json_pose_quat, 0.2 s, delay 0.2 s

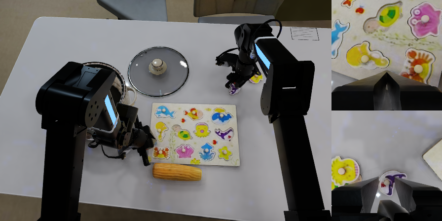R 518 -226 30, -3 -2 -100, -67 74 1, 29. L 315 83 20, 22 -46 -86, -96 -25 -11, 0. Camera -1 0 850, 46 5 -89, -1 -100 -6
{"right": {"position": [0.518, -0.226, 0.030], "rotation": [0.019, 0.361, -0.932, 0.003], "gripper": 0.029}, "left": {"position": [0.315, 0.083, 0.020], "rotation": [0.115, 0.752, -0.603, 0.239], "gripper": 0.000}}

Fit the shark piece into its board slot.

{"right": {"position": [0.524, -0.217, 0.032], "rotation": [0.006, 0.361, -0.932, -0.008]}, "left": {"position": [0.303, 0.095, 0.009], "rotation": [0.103, 0.766, -0.600, 0.205]}}
